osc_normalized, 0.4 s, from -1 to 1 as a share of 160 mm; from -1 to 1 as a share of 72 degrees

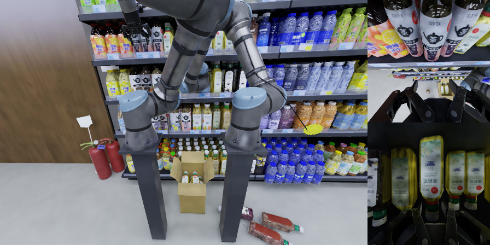R 714 -95 114, 98 -7 -17, 7 100 0, 58. L 376 287 310, 49 -1 -87, -1 -100 0, 88. Camera -561 -11 256, 90 6 -43, 5 -100 -4

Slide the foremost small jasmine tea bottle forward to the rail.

[0.021, -0.002, -0.001, 0.000, 0.000, 0.000, 0.60, 0.000, 0.000, 0.000, 0.000, 0.000, 0.000, -1.00]
